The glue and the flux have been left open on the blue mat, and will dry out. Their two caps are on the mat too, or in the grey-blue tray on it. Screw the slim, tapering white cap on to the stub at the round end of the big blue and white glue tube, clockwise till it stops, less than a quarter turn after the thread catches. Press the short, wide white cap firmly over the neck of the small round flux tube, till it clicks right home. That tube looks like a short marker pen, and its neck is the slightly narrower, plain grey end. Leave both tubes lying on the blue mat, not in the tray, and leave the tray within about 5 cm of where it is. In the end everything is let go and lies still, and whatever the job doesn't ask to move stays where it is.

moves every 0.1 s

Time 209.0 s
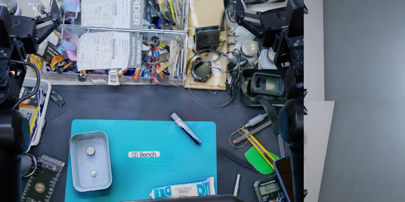C576 R558714367480528594598501521107e577712233 L442710363508524597600500492107e438712227

R499501497 L503504491497503500492
R497503494 L506507483493505501492
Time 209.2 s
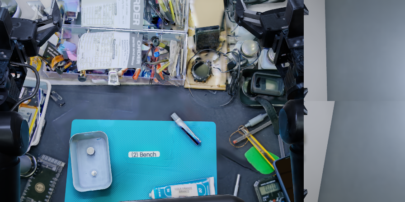C576 R558714367480528594598501520107e577712233 L443712360511527596599500489102e437712226

R489512478497496497485e521497484 L507511473487509502483
R481520464493492495485e531495477 L511514467483512502487e465491498
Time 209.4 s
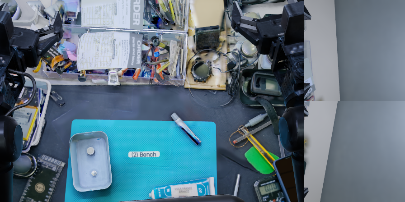C576 R555716362477531593597500524099e581712230 L446716354518538591598498481092e433711225

R479527456489487490477 L509515464482513503482e462488502
R476528454487484489485 L510519462480514505488
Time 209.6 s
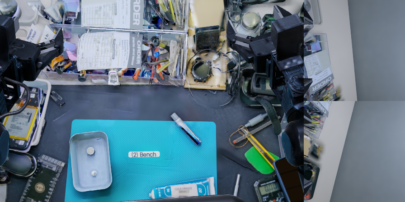C576 R551722353471540587594495534086e588710226 L449720346526552581596496472082e425709226

R476527454486484489480 L512519462480514505483
R476528454486484489486 L514519462480514506488
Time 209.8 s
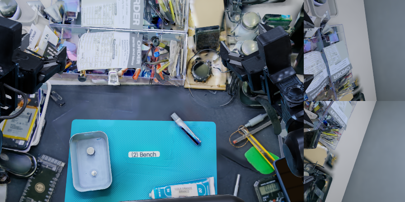C576 R546727343465551578589492545074e593708225 L452725337532565569593494463072e421707228

R478525459488486491482 L512519466482512506485
R481523465489488492489 L512516471485511505490
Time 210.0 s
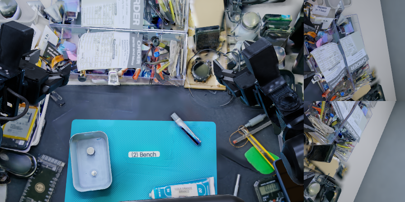C576 R542733335462560570584490554064e596707225 L455730330535575557589492456063e417704231

R482523467489490493484 L512518470486510506487
R482521468490491493489 L508520470486509508491
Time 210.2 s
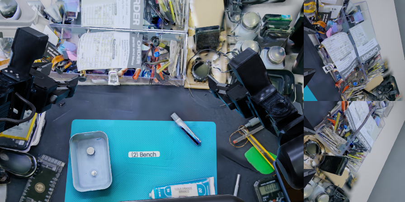C576 R539738328461568563580490560055e598706226 L458733323536581547586490450055e412700234

R478525463488491494476 L507528462482510511483e464465526
R475530459487491494481 L509534456480511513486e474467532
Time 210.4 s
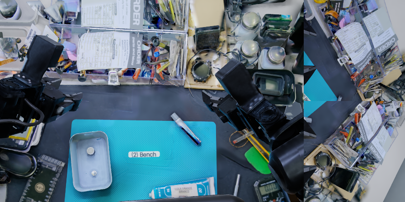C576 R535744320461575553575493565042e598706227 L461739315533588533583489445045e406694239

R475532459488494495488 L511538453480511516483e489475534
R477533461489497495500 L511539455482510518489
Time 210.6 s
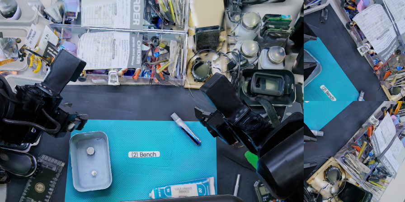C576 R531750312463581546573495568035e596707227 L463747305524595518580491441035e404690245

R481532470490501498500 L513537460486509518494
R485530478491503500500 L513536464488508518500
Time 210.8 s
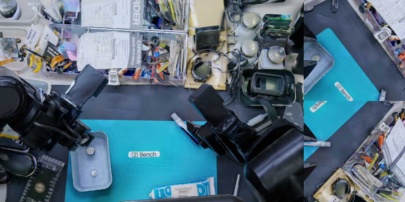C576 R528756307465584541574498567035e593708225 L466754297512599507578495437032e408690251

R493517488495502500500 L509527477492505514500e512492526
R496506494 L503519489495503511500e506488523
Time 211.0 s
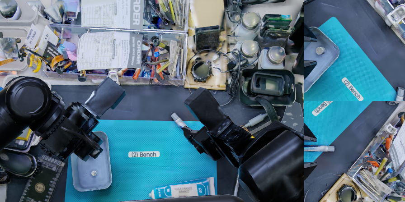C576 R526759305465585539574500567035e591709224 L468760292503600501576498435032e410689255

L498507499499502506500
L499502501
